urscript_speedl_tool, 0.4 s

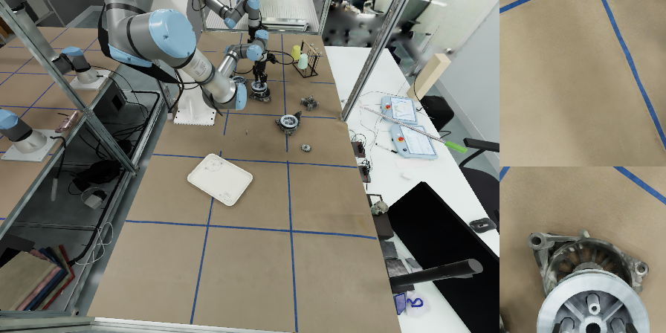R 72 881 1304, 0 100 -1, 51 -1 -86, 63. L 32 833 1650, 0 100 0, -45 0 -89, 87. Camera 1004, 1 82 57, 100 -1 0

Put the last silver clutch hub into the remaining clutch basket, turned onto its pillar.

speedl(in_tool([0.024, 0.000, 0.004, 0.00, 0.00, 0.00]), a=5) # right
rq_move(190) # right
speedl(in_tool([0.000, 0.000, 0.000, 0.00, 0.00, 0.00]), a=5) # left
rq_move(0) # left
